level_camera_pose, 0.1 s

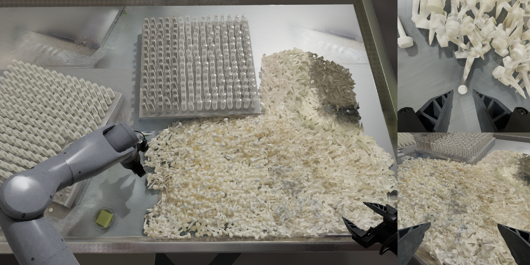R 446 951 189, -43 59 69, 86 4 50, 82. L -239 1123 377, 0 100 1, 65 1 -76, 24. Camera 1157, -1 91 42, 100 1 0
R612738297457559569586504550082 L440781344500600501565501424024

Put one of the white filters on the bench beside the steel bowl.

L440781344499600501565501424023
